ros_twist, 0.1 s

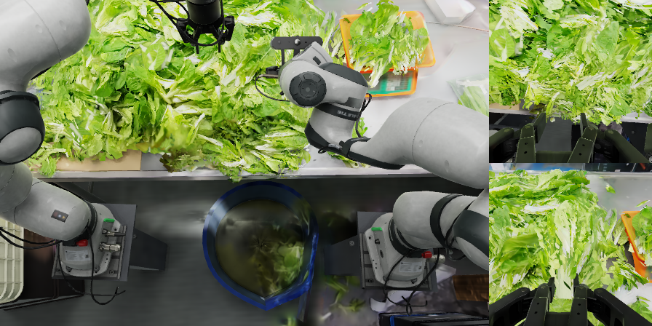R 424 -115 280, 62 2 -78, 4 -100 0, 28. L 426 102 365, -13 0 -99, 9 -100 -2, 54. Camera -152 -13 1193, 31 1 -95, 3 -100 0

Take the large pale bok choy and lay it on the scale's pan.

right_twist: {linear: {x: 0.140, y: -0.228, z: -0.038}, angular: {x: 0.03, y: 0.13, z: -0.27}}
right_gripper: {position: 0.028}
left_twist: {linear: {x: -0.025, y: 0.130, z: 0.014}, angular: {x: 0.00, y: -0.20, z: -0.01}}
left_gripper: {position: 0.053}
